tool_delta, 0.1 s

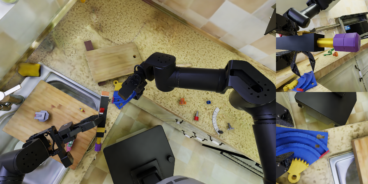R 61 769 143, -17 97 -20, -74 0 67, 60. L -71 631 10, 90 5 42, -18 94 28, 32. Camera 799, 14 97 19, 99 -14 0

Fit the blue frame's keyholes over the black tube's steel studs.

R499500504500500500499 L500500500500500500468
